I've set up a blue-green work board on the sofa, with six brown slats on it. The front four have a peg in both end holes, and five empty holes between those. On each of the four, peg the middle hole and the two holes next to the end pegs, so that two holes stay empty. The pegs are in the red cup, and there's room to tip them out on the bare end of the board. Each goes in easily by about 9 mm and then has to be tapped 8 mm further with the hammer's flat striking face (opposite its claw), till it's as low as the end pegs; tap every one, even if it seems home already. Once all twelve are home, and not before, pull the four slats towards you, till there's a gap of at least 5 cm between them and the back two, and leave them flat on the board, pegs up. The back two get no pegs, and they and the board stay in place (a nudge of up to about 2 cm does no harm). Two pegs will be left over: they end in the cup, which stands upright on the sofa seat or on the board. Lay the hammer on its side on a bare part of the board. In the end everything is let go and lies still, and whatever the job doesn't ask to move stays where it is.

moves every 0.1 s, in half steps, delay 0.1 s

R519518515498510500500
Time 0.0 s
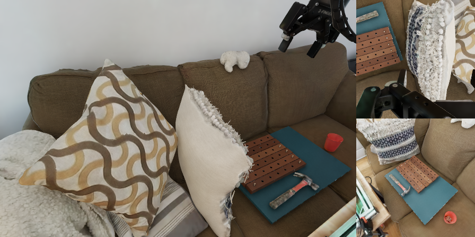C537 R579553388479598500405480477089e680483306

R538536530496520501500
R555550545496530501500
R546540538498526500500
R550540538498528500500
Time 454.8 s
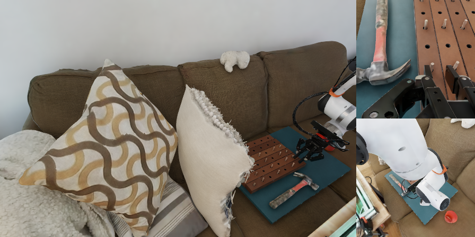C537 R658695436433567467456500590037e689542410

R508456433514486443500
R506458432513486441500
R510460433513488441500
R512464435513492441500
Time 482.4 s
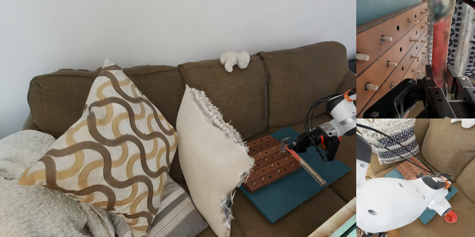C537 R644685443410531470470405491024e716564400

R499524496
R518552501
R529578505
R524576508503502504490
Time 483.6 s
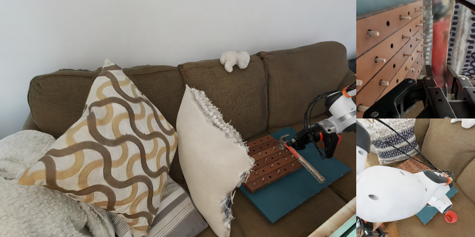C537 R642682446410531470471405490024e714560402

R473494531
R478496535
R481496538
R483498532
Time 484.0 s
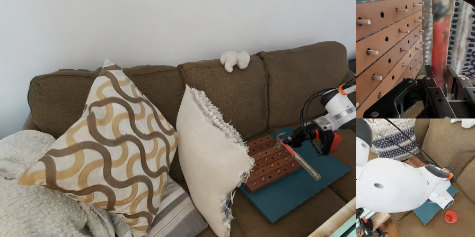C537 R639681448410532469470405490024e712560403

R486506525
R489512518501504504490
R491516516499506504490
R490522514499506504490
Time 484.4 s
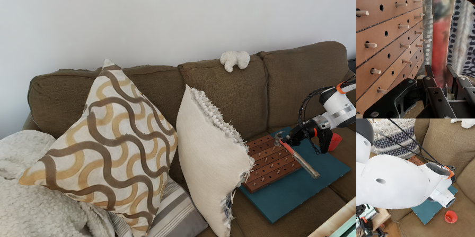C537 R639682450411533469469405490024e711560404

R492526512499504504490
R492522512501504504490
R492516512
R494512511
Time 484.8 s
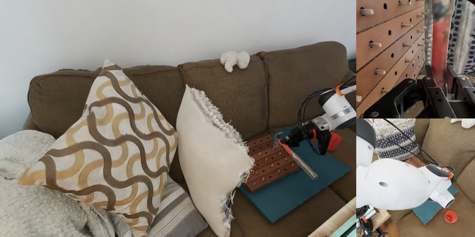C537 R638684450410532470470405490024e711562404

R494508511
R496508511
R496508509
R495508507
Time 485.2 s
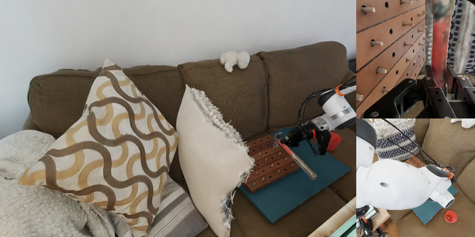C537 R638684451410532470469405490024e710563404

R495506505
hold
hold
R502496498
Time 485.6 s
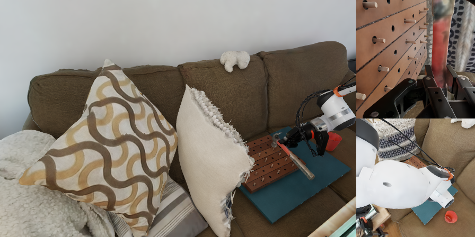C537 R637686452410532471470405490024e710565404

R504494497
R504494497
R502496498
R502496498
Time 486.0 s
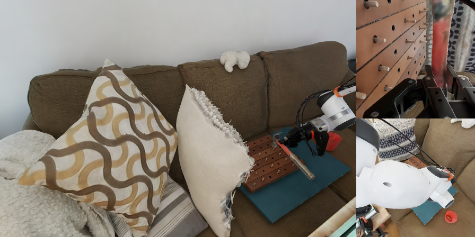C537 R638685451409531471471405490024e709566404

R500496498
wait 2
R512524500
R525552502
R533578504
R527580505
R515522505
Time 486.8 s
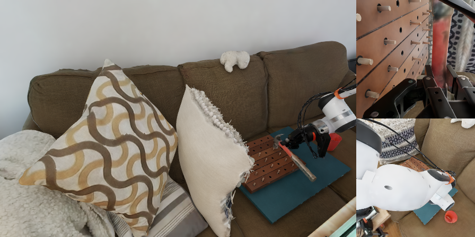C537 R641688452408527470474404490024e709568404

R507474503499502492490
R490470500500502490490e496442509
R470468493498502490490e492440510
R473482489499500492490
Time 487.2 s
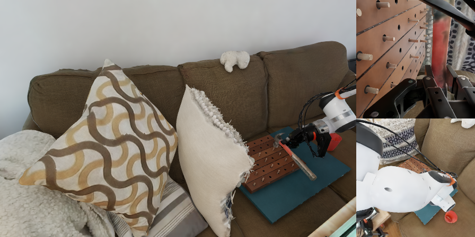C537 R639684453408528471474404490024e709568404

R483500485499498492490
R504536489499500492490
R521566494499502492490
R533590500501502494490
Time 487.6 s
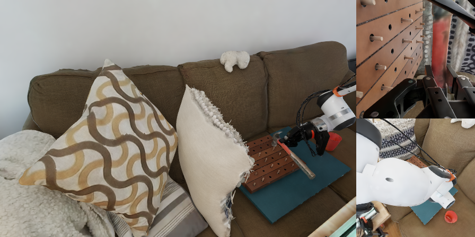C537 R639686451409529470473404491024e708567405

R525584505
R509518504
R503466504501500494490e499448504
R488460500501500492490e498436509
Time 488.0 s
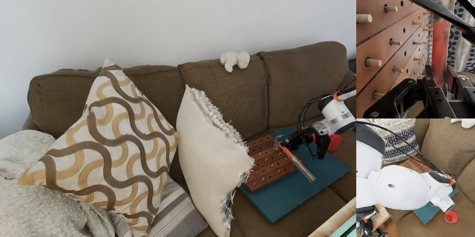C537 R641689452408527471474404490024e707569405

R470460493501500492490
R475480486501500492490
R483500485499500492490
R504536487499500492490
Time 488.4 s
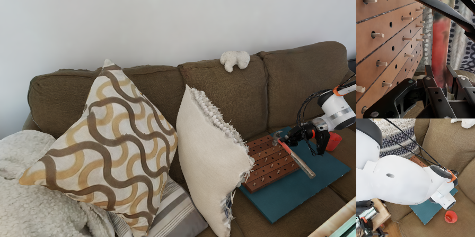C537 R638684452409528470473404490024e707566406

R521564494499502494490
R532590498501502494490
R527586503
R513520502
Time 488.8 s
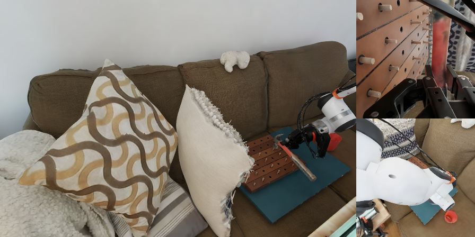C537 R641689452409528471473404490024e706567406

R502462502
R485450497501500492490
R470440491499500492490e497418507
R466454460499500494490e502416502
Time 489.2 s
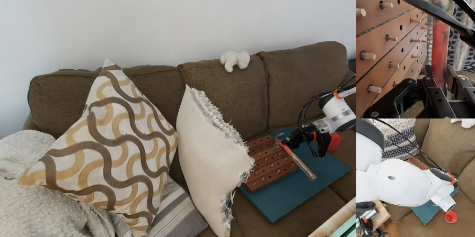C537 R640684453409528471474404489024e706565406

R468474427497500493490
R475490411499500492490
R481498398499502494490
R486496393499502494490
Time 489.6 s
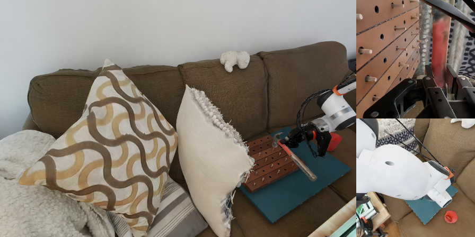C537 R635683443409529470473404490024e707558406

R492492402
R492488400
R491486398501502496490
R491486406503502495490
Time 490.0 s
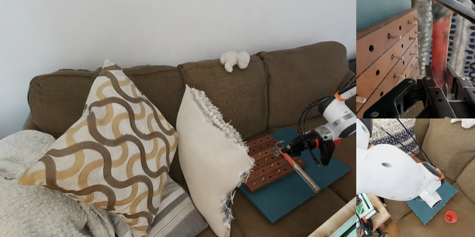C537 R633683431409528470473404491024e709554405

R489486410503502493490
R491486420503500493490
R491486430
R493486440
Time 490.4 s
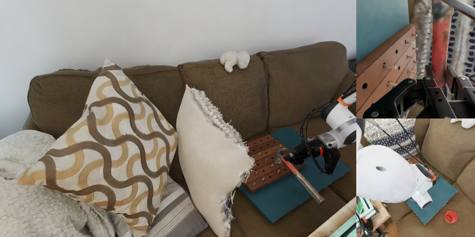C537 R631683420409529470473404491024e711551403

R495488452
R497488460
R499494472
R500500480
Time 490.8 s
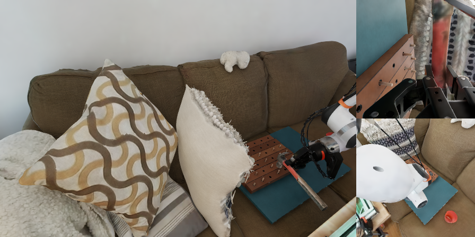C537 R630683415409529470472404491024e711550403

R502504487
R502508489
R500514490
R499512492
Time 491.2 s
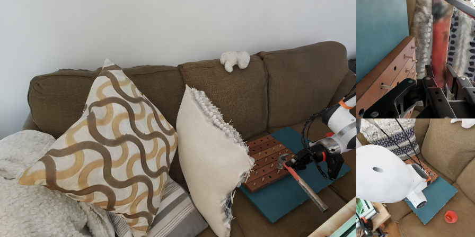C537 R631684414409530470472405491024e711550403

R497510493
R495508493
R495508493
R495508493
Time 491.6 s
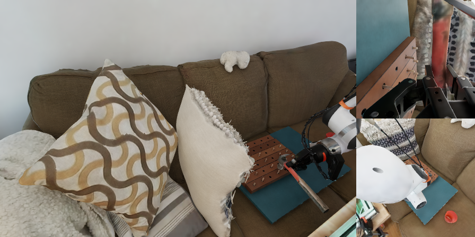C537 R631684414409531471471405491024e711550403

R493506493
R493502493
R493498497
R496496501
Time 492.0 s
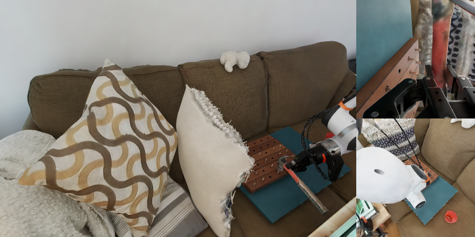C537 R631685413410531470470405490024e712550403

R498496502
R502496502
R504498499
R504498497
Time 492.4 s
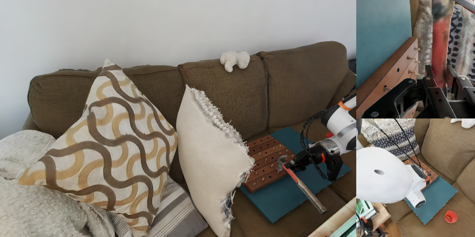C537 R630685413409531471471405490024e712550402

hold
hold
hold
hold
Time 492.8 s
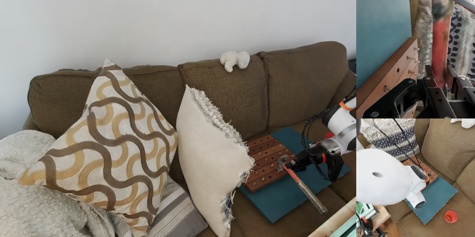C537 R631685413409531471471405490024e712550402

hold
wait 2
R513528502
R523556504
R534582508
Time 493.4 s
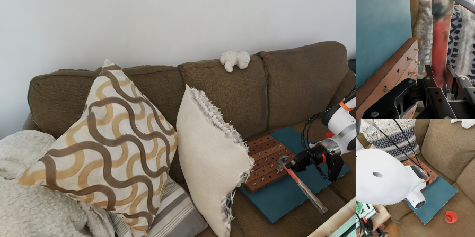C537 R631686413410532470470405489024e713552402

R532582508
R518518507
R511462506
R494460501
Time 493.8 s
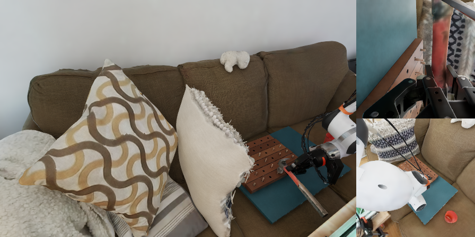C537 R633688413409530471472405489024e713554402

R475458497
R477472496
R487486498
R509522502495504497490
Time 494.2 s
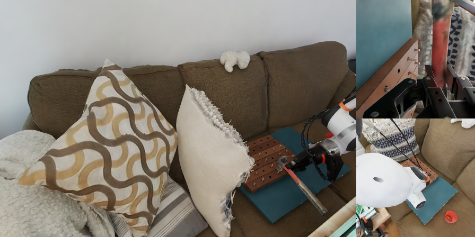C537 R630685412410530469472405488024e713552402

R524554508495506497490
R532580510496506499490
R527578511
R512514508
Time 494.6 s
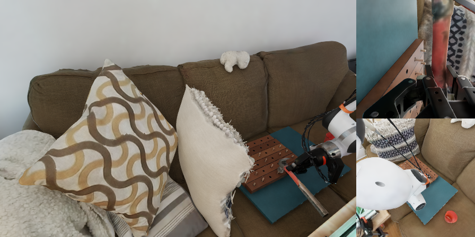C537 R633689413409530471472405490024e714554402

R505462505
R488460502
R473458499
R477472498
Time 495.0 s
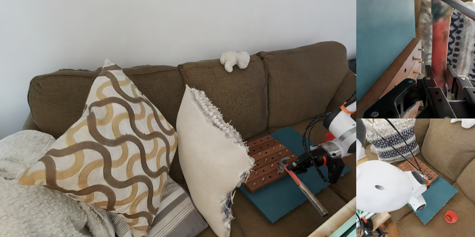C537 R631686413409529470473404489024e714554402

R487486498
R511522502497502496490
R526554507497504496490
R535578512
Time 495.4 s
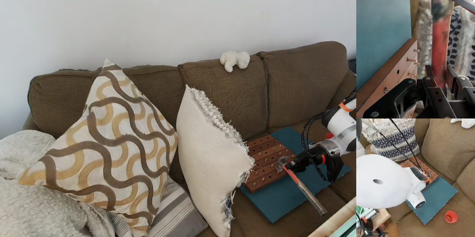C537 R631686412409530470472405489024e714553402

R530580511
R513516506
R505462503
R490450500
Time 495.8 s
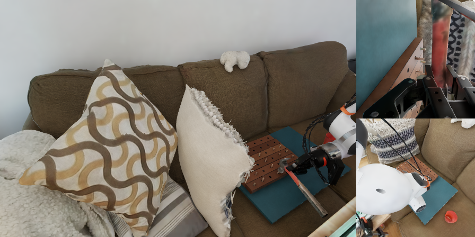C537 R634688413409529471473404490024e714554401

R475438497
R466448514
R467464531497502494490
R478480533495502495490
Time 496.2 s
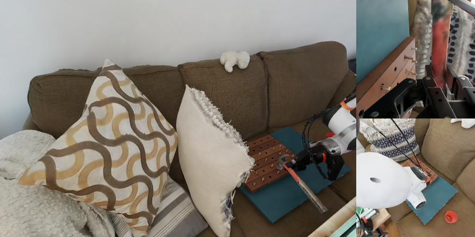C537 R629682414409529470473404488024e713550402

R482492534495502495490
R482496536495502497490
R483500540
R483500542
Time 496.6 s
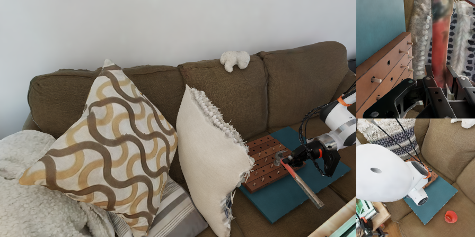C537 R627681417410530470472405489024e712549402

R486508533
R491514526
R491518520496504499490
R493522516496506499490
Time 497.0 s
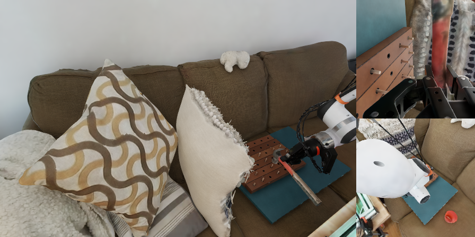C537 R626681420410531469471405488024e711550403

R493526516496506501490
R494524513496504501490
R495522515
R497518515
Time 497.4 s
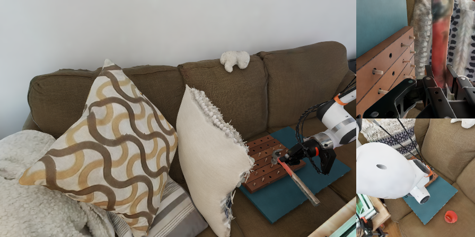C537 R626683420410531470471405489024e710551403

R498516513
R498512511
R498512511
R498510509
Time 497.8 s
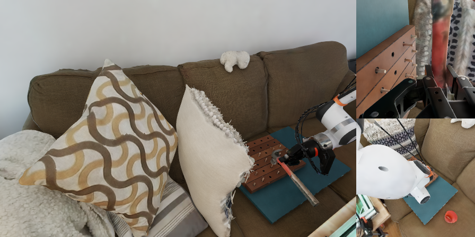C537 R626684421410531471471405489024e710552404

R497506507
hold
hold
R502496500
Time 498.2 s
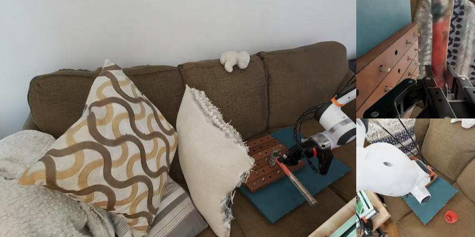C537 R625685422410531470471405490024e708553405

R502496500
R502496498
hold
hold
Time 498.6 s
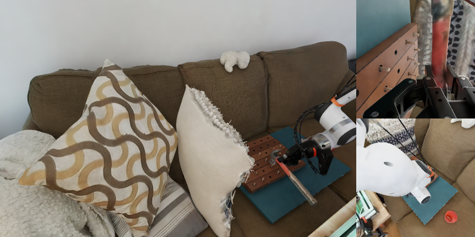C537 R626686422409531471471405491024e708555405

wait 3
R513524502
R523552504
R534578506
R529578505
R519524503
R514476499504498491490
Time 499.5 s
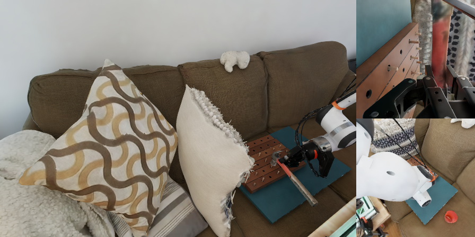C537 R628688422408526471475403493024e709557405

R495472497506498489490
R478470492506498489490
R478480490504498491490
R486492490503498493490
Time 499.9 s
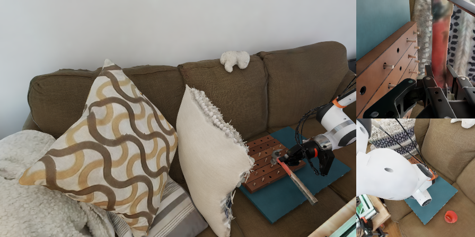C537 R626685422409528471473404491024e709555405

R507528495503500493490
R522558500503500493490
R531584502503500493490
R527584503
